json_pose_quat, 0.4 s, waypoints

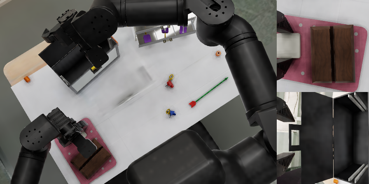R 609 23 261, 56 10 -82, -17 98 0, 71. L 317 183 15, 0 1 -100, -19 98 1, 56. Camera 145 22 1338, 14 -9 -99, -54 -84 0
{"right": {"position": [0.609, 0.023, 0.261], "rotation": [0.298, -0.083, 0.951, 0.026], "gripper": 0.071}, "left": {"position": [0.317, 0.183, 0.015], "rotation": [0.000, -0.093, 0.996, 0.003], "gripper": 0.056}}

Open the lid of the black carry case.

{"right": {"position": [0.588, 0.020, 0.292], "rotation": [0.298, -0.083, 0.950, 0.028], "gripper": 0.072}, "left": {"gripper": 0.015}}
